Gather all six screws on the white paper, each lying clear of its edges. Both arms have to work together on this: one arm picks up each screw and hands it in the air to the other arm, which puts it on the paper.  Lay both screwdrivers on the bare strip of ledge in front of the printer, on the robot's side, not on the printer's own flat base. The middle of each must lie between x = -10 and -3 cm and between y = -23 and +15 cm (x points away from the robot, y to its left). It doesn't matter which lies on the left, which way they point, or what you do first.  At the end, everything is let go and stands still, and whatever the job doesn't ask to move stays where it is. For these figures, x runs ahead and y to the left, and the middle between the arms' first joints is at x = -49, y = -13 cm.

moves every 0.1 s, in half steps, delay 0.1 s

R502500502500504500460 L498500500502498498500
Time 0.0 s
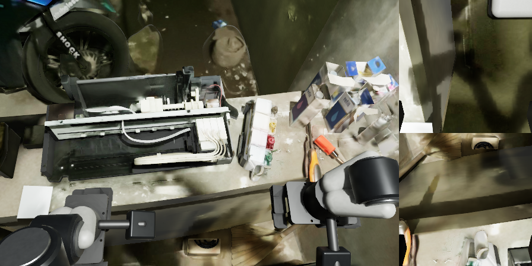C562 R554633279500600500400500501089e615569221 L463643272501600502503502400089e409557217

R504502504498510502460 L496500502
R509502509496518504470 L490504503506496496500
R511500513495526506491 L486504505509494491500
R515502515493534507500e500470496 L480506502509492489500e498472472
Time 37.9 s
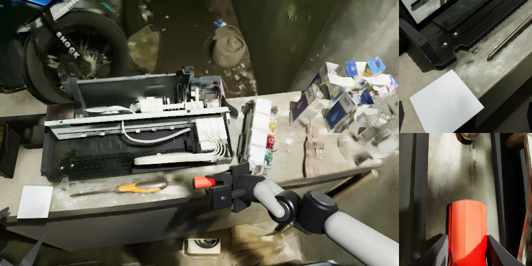C562 R516671307427561531492448585028e600599232 L422661283538540584580531449089e404570206

R500500500500500500512
hold
hold
hold
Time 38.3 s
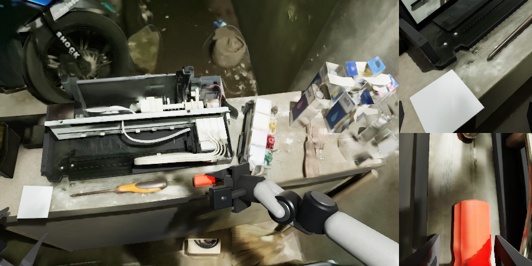C562 R516671307428562531492448585039e600599231 L422661283538540584580531449089e404570206

hold
R508490495
R517482493
R535466487500502500500
R551456484498506502500
R563448487496512502479
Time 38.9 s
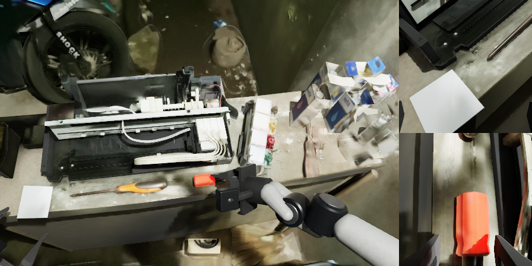C562 R520667305428561532494448585039e604595229 L422661283538540584580531449089e404570206

R567448490492518501479
R564452499488524501490
R561456507486530503500
R559460509484534503500
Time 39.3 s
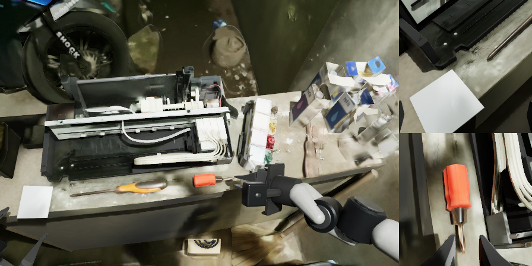C562 R534656305432562539510455588017e611581224 L422661283538540584580531449089e404570206

R557460507484534503500
R555458510484534503500
R555458512484534503500
R555458512484534503500
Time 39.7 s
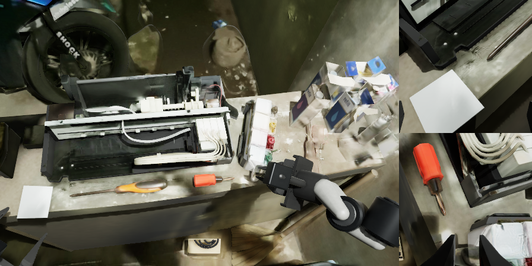C562 R544650307440564547531464588017e613571221 L422661283538540584580531449089e404570206

R555458510484534503500
R555456510484534503500
R555456510484534503500
R553456510486534503500
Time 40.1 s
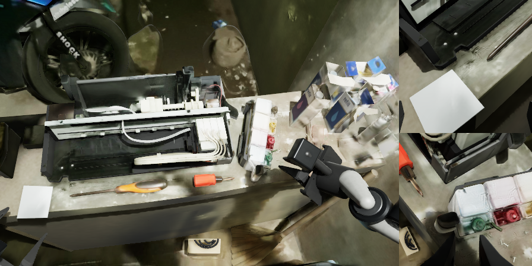C562 R555642309450569553553476581017e614562218 L422661283538540584580531449089e404570206

R553456510486534505500
R551456510484534505500
R555454514486534503500
R555462516486534503500
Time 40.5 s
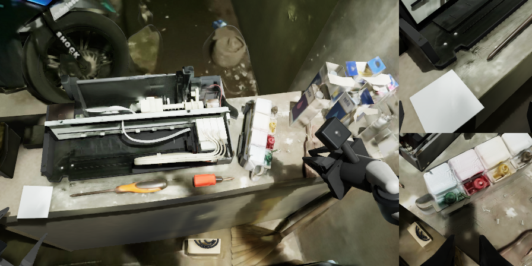C562 R566635310461574555572487568017e614555216 L422661283538540584580531449089e404570206

R559476513486534503500
R557494509486532503500
R547504508488526503500
R537508507490522503500
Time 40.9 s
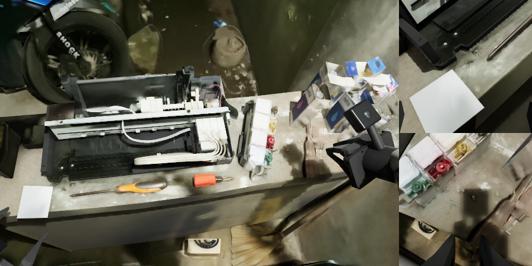C562 R578632312473579555586494550017e613552215 L422661283538540584580531449089e404570206

R521508506494516502500
R515508507496512502500
R512508505496510502500
R512508503496508502500
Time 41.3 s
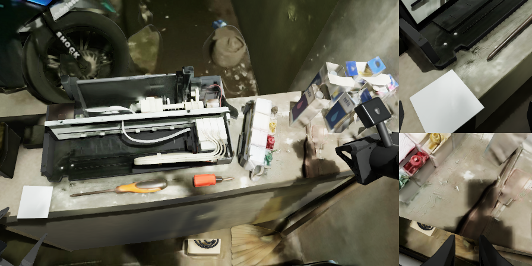C562 R583634314479581555591497540017e613553216 L422661283538540584580531449089e404570206

R508506501496506502500
R506506502496506502500
R504508502496504502500
R502508502498504502500
